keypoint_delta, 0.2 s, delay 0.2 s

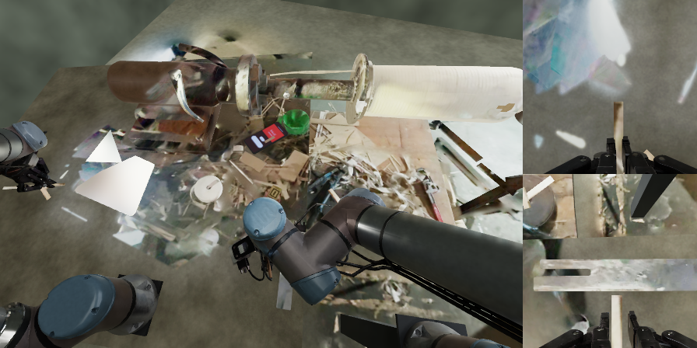R -25 711 129, 0 100 0, -16 0 -99, 22. L -819 713 370, 0 100 0, 2 0 -100, 9. Camera 1053, -7 88 47, 100 8 0

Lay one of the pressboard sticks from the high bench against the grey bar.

R499493501501500504499500495 L499490500500501511500500493
